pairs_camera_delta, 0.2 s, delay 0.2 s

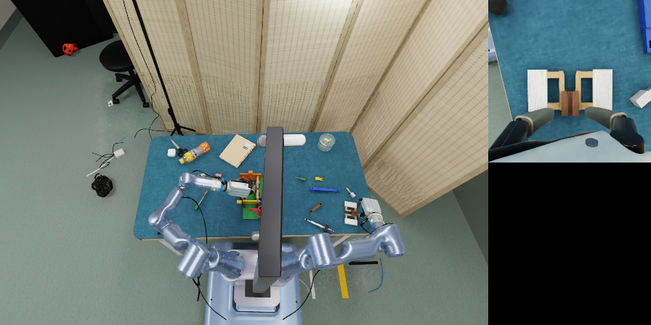R 619 260 1374, -24 44 87, 19 -85 48, 35, tips -6 68 134, -4 126 141, -12 86 85, -30 86 81, -49 91 78. L 16 101 1275, 40 -37 84, 86 46 -21, 65, tips -8 54 136, -7 138 145, 5 86 85, 23 87 81, 41 93 78. Camera 1403, -1 -49 -87

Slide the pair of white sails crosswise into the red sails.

R: position x=+0 y=+0 z=+0 rotation rx=+0.1 ry=-0.1 rz=+0.0 grip=+6 thumb thumb_x=+0 thumb_y=+1 thumb_z=+0 index index_x=+0 index_y=-1 index_z=+0 ring ring_x=+0 ring_y=+0 ring_z=+0 little little_x=+0 little_y=+0 little_z=+0 | L: position x=+10 y=-3 z=-3 rotation rx=-0.5 ry=+1.0 rz=-3.8 grip=-44 thumb thumb_x=+0 thumb_y=+0 thumb_z=+0 index index_x=+0 index_y=+0 index_z=+0 middle middle_x=+0 middle_y=+0 middle_z=+0
